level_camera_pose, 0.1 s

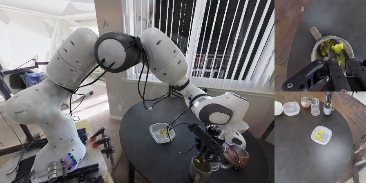R 305 522 354, -19 98 -4, -24 -1 97, 15. Camera 663, 0 41 91, 100 1 0
R576630339481598496476499597015

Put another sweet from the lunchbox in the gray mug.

R578640339483598496476500597000
